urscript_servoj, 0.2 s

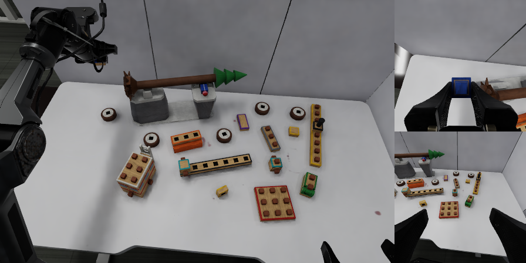R joints -4 0 -25 14 57 -14, 118 -274 240, 90 13 -42, 13 -99 -2, 100. L joints 2 120 -123 3 62 -7, 552 333 242, 55 7 -83, 14 -99 1, 30. Camera 13 -10 697, 57 6 -82, 11 -99 0
servoj([-0.0784, 0.0074, -0.4309, 0.2509, 0.9900, -0.2518]) # right
rq_move(0) # right
servoj([0.0311, 2.1001, -2.1477, 0.0541, 1.0843, -0.1250]) # left
rq_move(177) # left

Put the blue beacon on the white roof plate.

servoj([-0.0021, 1.9968, -2.0331, 0.0656, 1.0570, -0.1440]) # left
rq_move(255) # left
